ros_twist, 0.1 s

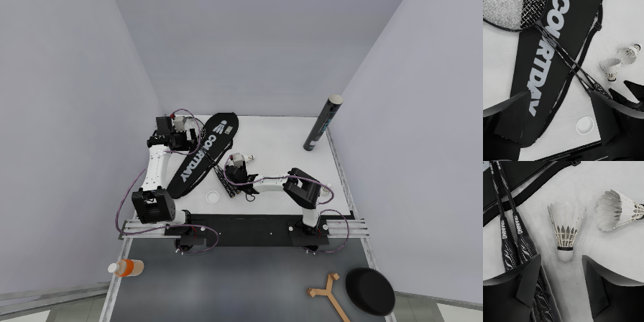R 295 68 51, 82 25 -52, 31 -95 2, 56. L 360 294 209, 64 -25 -72, -12 -97 23, 86. Camera -172 45 965, 51 -2 -86, 0 -100 2

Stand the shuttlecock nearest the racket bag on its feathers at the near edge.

right_twist: {linear: {x: -0.003, y: 0.003, z: -0.004}, angular: {x: -0.02, y: 0.03, z: 0.04}}
right_gripper: {position: 0.056}
left_twist: {linear: {x: 0.000, y: 0.000, z: 0.000}, angular: {x: 0.00, y: 0.00, z: 0.00}}
left_gripper: {position: 0.086}
